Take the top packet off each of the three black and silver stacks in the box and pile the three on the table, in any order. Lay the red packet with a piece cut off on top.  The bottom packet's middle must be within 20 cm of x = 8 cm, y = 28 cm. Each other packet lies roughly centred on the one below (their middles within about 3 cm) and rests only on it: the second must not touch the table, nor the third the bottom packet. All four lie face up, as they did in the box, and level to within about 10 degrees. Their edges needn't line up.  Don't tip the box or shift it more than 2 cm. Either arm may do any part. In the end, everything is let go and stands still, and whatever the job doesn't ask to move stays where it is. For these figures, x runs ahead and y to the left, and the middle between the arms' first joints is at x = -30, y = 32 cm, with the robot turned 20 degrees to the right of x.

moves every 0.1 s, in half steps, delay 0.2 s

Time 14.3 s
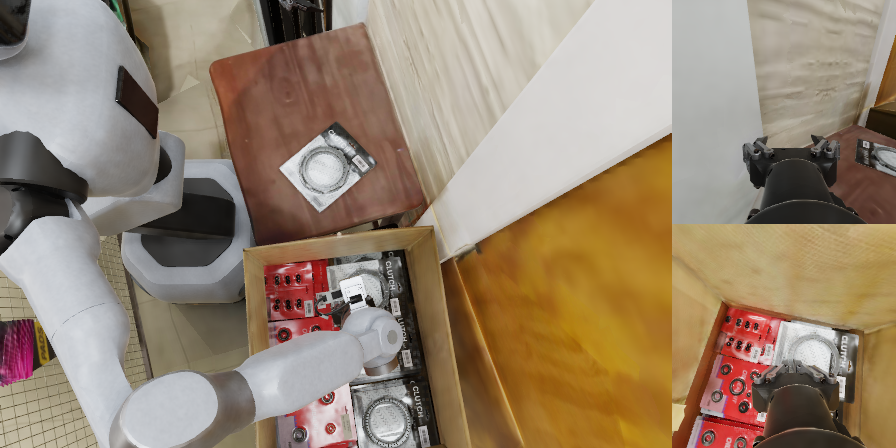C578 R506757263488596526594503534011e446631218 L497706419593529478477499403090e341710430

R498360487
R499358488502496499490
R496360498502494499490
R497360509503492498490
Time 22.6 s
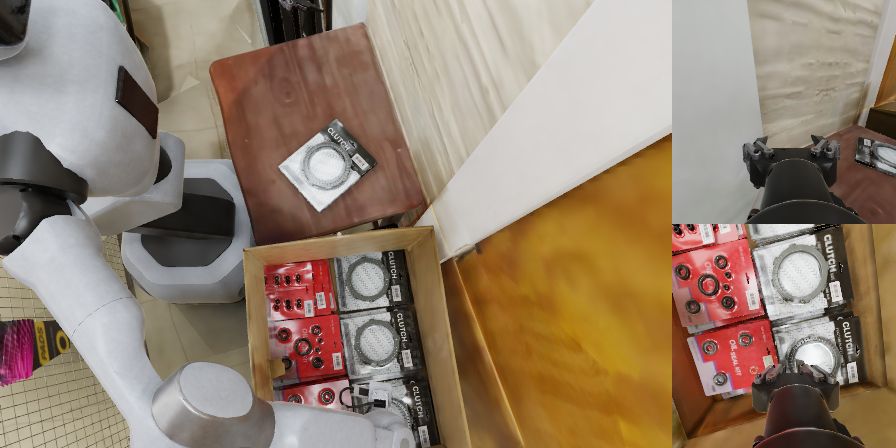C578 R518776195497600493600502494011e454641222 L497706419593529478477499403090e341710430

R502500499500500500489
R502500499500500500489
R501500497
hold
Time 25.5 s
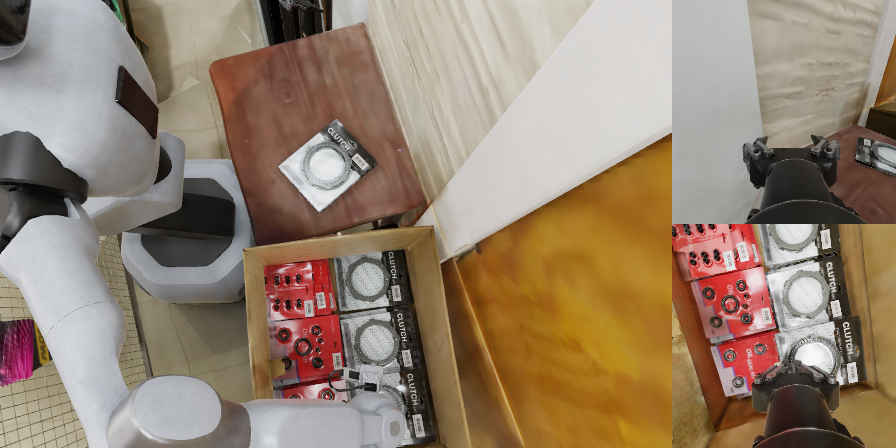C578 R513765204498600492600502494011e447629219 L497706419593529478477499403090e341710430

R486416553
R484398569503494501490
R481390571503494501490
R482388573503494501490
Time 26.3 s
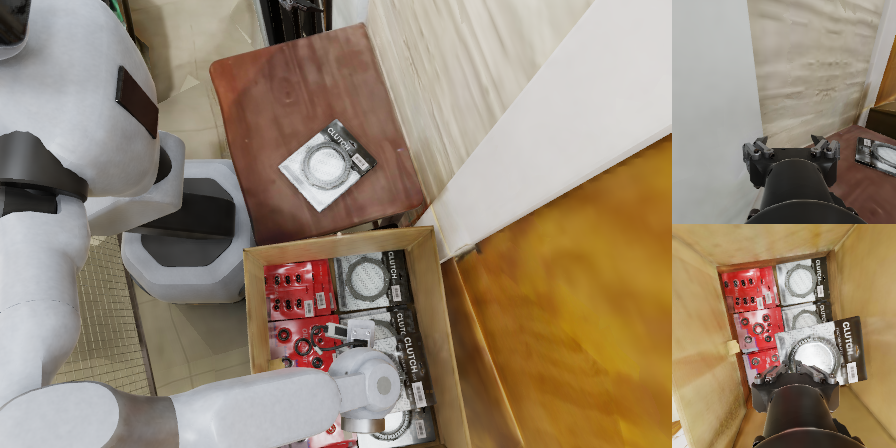C578 R506725229497600493600503499011e431606220 L497706419593529478477499403090e341710430

R480406598502488499490
R472428614503486501490
R469446621503484501490
R465470629504480502490
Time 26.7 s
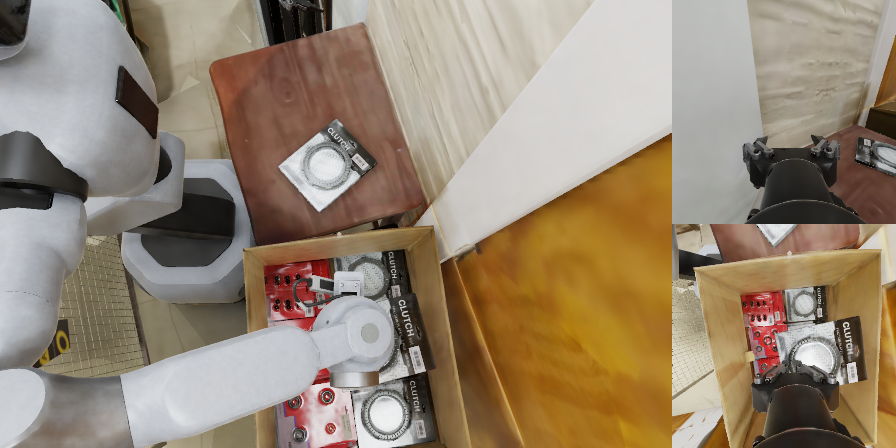C578 R503709245498600494600502505011e427599223 L497706419593529478477499403090e341710430

R467486632503478501490e518464548
R465496633501478502490e526464555
R463498630501478502490
R464502631502480503490
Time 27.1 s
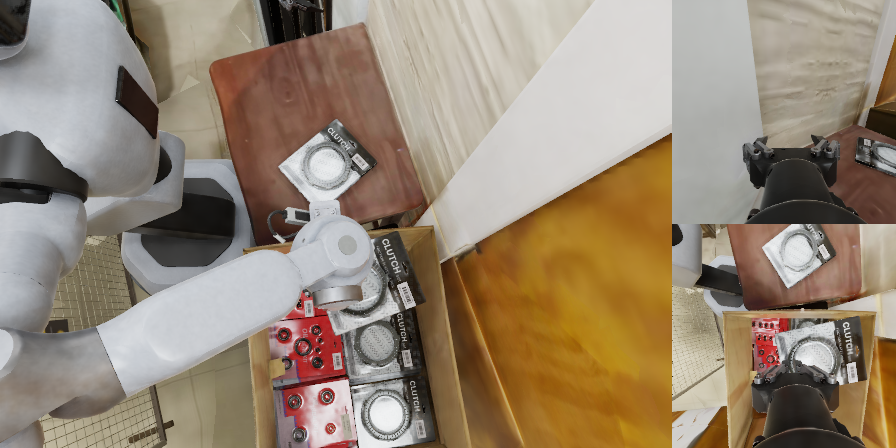C578 R495705274498600495598503520011e430592233 L497706419593529478477499403090e341710430

R461504631502480503490
R464502631502478503490
R464502631504478502490
R466510630504478502490e538480588
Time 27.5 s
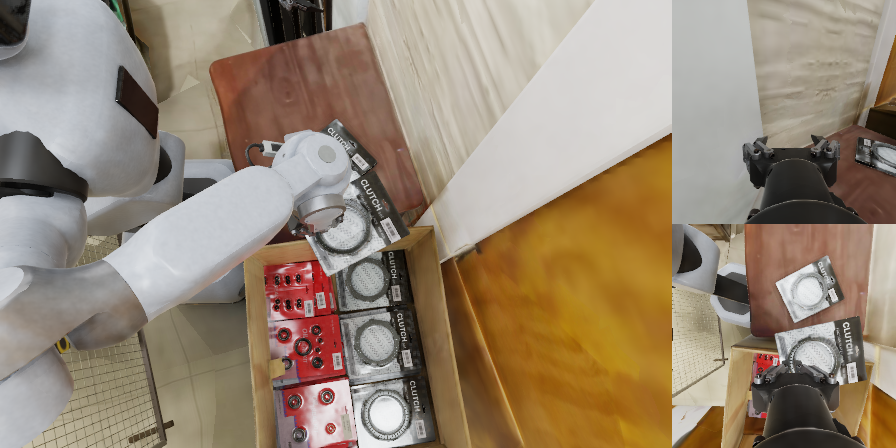C578 R490705297497600496595504531011e436588243 L497706419593529478477499403090e341710430

R465518629502478503490e540484594
R470554605501482502490
R476586589503486501490
R477610552501490504490
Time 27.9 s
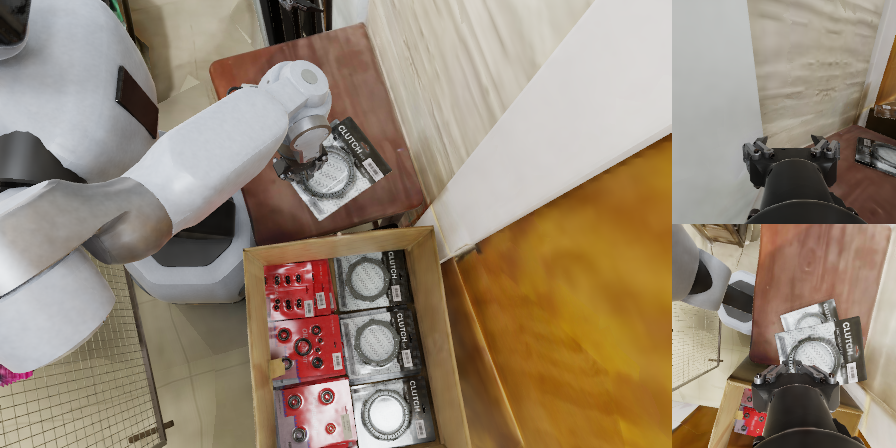C578 R484709322498600498590502544011e445587258 L497706419593529478477499403090e341710430

R480614528501494504490
R490592507
R490570500
R496542501
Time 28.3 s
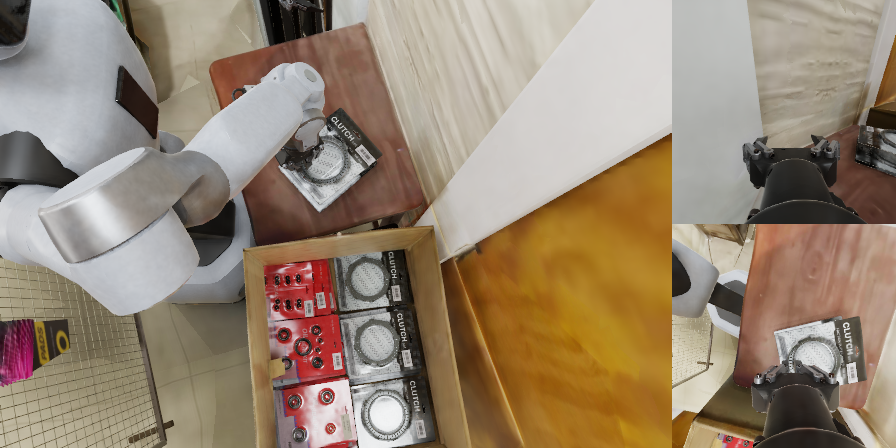C578 R482730329497600499588503548011e457595267 L497706419593529478477499403090e341710430

R496528501
R499512503500498500514
R498504501498498501513
R498500501500500500511
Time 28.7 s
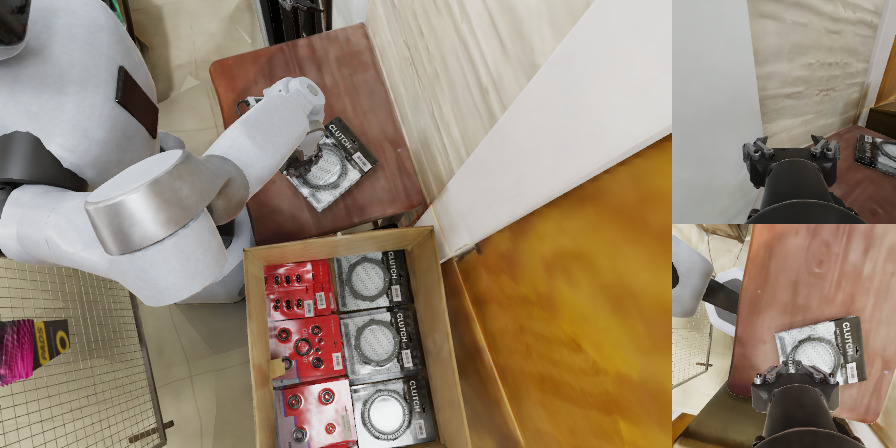C578 R481736329497600499587504549012e461599268 L497706419593529478477499403090e341710430

hold
hold
hold
hold
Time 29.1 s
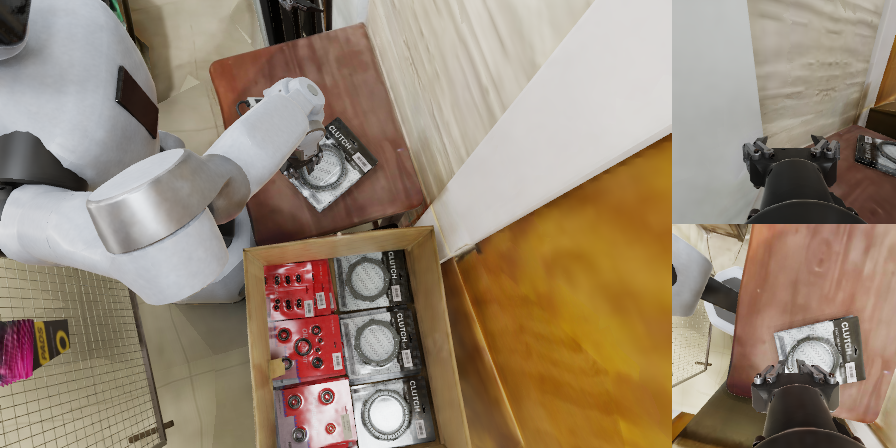C578 R482736329497600498587503549023e461599268 L497706419593529478477499403090e341710430

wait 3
R500480500
R500462500
R501432477503504501500
R499416452504510502500
R502410421506516501500
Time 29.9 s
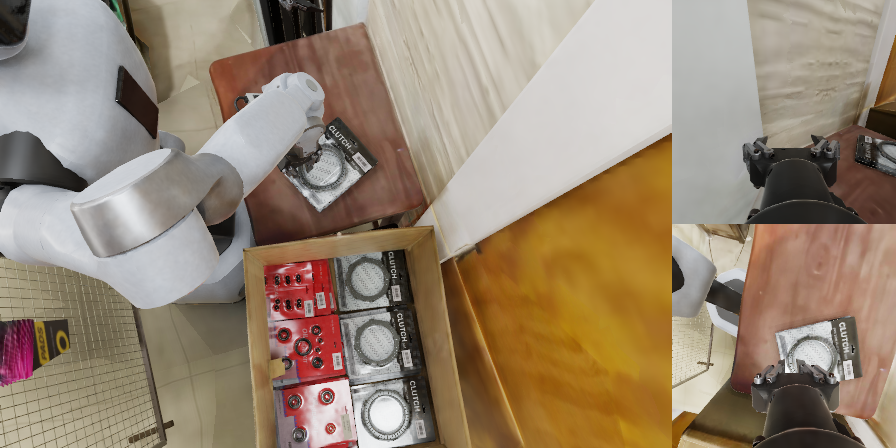C578 R481729327496600499588504548023e455595264 L497706419593529478477499403090e341710430

R499416406506518501500e403454416
R501434388506522501500e400468411
R501448378507524503500
R500470369508526504500
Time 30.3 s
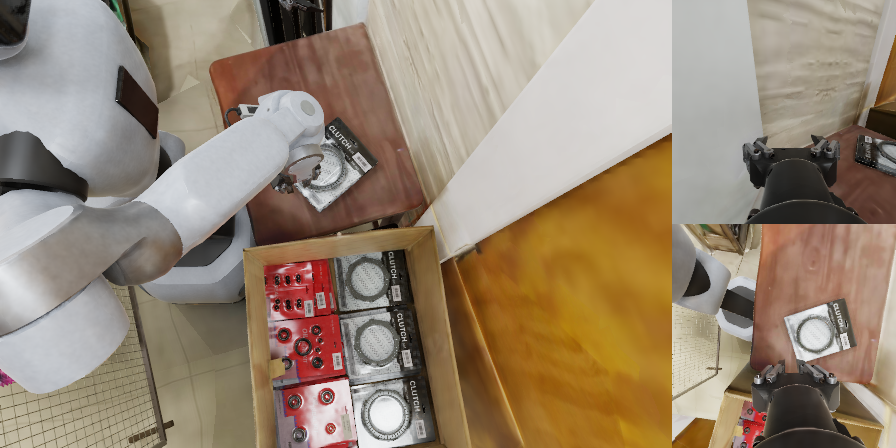C578 R481712310495600504593503537023e439589247 L497706419593529478477499403090e341710430

R503482370509528503500
R502500368509528503500
R502510368508528504500
R501538378508528504500
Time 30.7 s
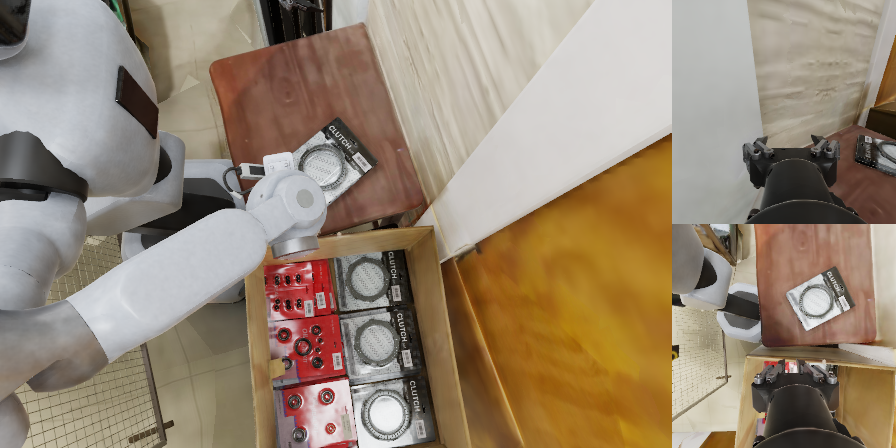C578 R481708284494599512598504519023e423592228 L497706419593529478477499403090e341710430

R502562387507526503500
R496596420507518503500
R495616450504512502500e516564460
R485632479501506504500e541564472
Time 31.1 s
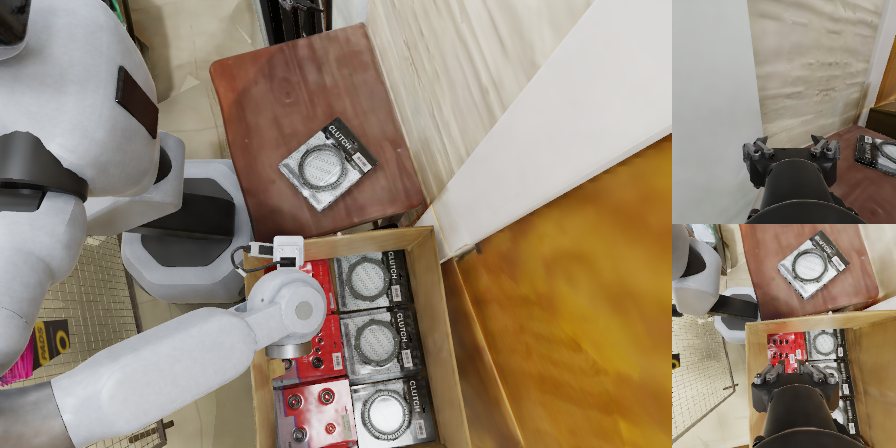C578 R482719263495598518600504503023e416603215 L497706419593529478477499403090e341710430

R485634493
R487632502
R487632502
R487624502
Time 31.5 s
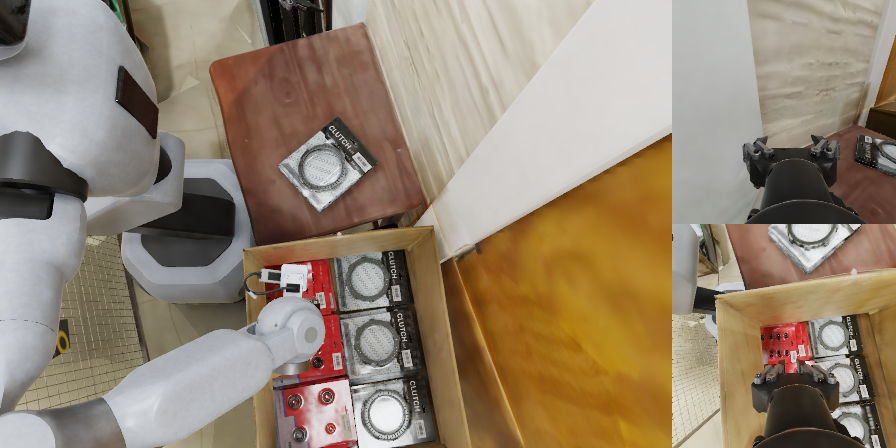C578 R480746260495598519600505500023e424614211 L497706419593529478477499403090e341710430

R488616501
R493588500e544550504
R494562499e528540502
R502530499
